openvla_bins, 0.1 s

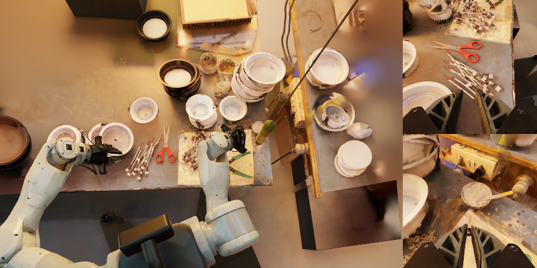R 180 4 1413, 56 -20 80, 62 75 -24, 5. L -324 88 1284, 60 12 79, 22 93 -30, 17. Camera 1377, 0 -31 -95

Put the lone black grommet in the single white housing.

128 122 126 132 129 124 5 128 128 128 128 128 128 58
